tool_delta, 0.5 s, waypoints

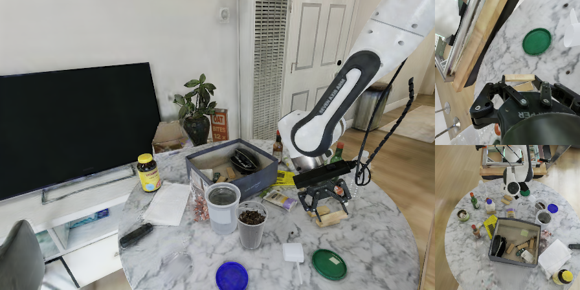R 335 509 486, 37 83 -42, -88 46 12, 75. Camera 577, -2 45 89, 100 5 0

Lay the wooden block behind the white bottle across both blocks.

R472480470510462568459
